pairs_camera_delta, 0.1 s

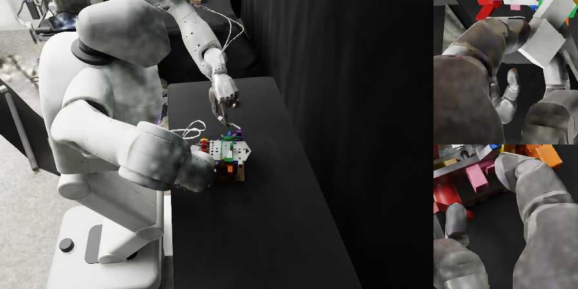R -41 78 1141, 31 -42 85, 73 -46 -50, 38, tips -49 -72 199, -46 -118 199, -24 -78 97, -5 -82 91, 16 -87 80. L 18 -100 1232, 1 89 45, 66 33 -68, 19, tips -43 80 195, -43 108 195, -25 77 99, -5 79 94, 14 83 85. Camera 1058, 0 -69 -73

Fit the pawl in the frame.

R: position x=-9 y=+7 z=-1 rotation rx=-0.9 ry=-3.0 rz=+5.0 grip=+3 thumb thumb_x=+0 thumb_y=+0 thumb_z=+0 index index_x=+0 index_y=+1 index_z=+0 little little_x=+0 little_y=+0 little_z=+0 | L: position x=-6 y=-2 z=+5 rotation rx=-4.5 ry=-4.3 rz=-0.1 grip=-19 index index_x=+0 index_y=+0 index_z=+0
